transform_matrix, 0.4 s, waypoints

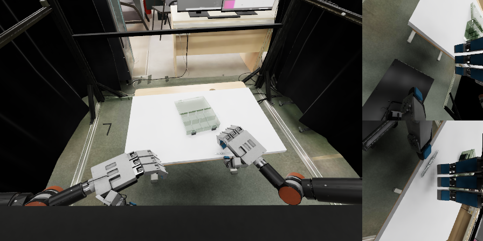R 495 -207 22, 26 2 -97, -97 -2 -26, 30, tips -99 -66 136, -97 -107 133, -71 -124 130, -45 -139 126. L 296 153 97, -4 -7 -100, 88 -48 0, 115, tips -103 43 145, -140 179 140, -110 195 139, -80 208 137. Base. Head 0 50. Camera 129 -1 701, 64 1 -77, 0 -100 -1
right matrix: 0.028 -0.965 0.260 0.495 -0.999 -0.023 0.024 -0.207 -0.017 -0.260 -0.965 0.022; gripper: 0.030; thumb: -0.099 -0.066 0.136; index: -0.097 -0.107 0.133; middle: -0.071 -0.124 0.130; ring: -0.045 -0.139 0.126
left matrix: 0.475 0.879 -0.043 0.296 0.876 -0.477 -0.074 0.153 -0.086 -0.002 -0.996 0.097; gripper: 0.115; thumb: -0.103 0.043 0.145; index: -0.140 0.179 0.140; middle: -0.110 0.195 0.139; ring: -0.080 0.208 0.137
base: 0.000 0.000 0.000
head: 0.000 0.874

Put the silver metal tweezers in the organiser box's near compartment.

right matrix: 0.067 -0.958 0.279 0.498 -0.998 -0.061 0.031 -0.207 -0.012 -0.280 -0.960 0.018; gripper: 0.033; index: -0.096 -0.107 0.133
left matrix: 0.476 0.879 -0.043 0.296 0.876 -0.477 -0.074 0.153 -0.086 -0.002 -0.996 0.097; gripper: 0.117; index: -0.139 0.178 0.140; middle: -0.110 0.194 0.139
head: 0.000 0.872
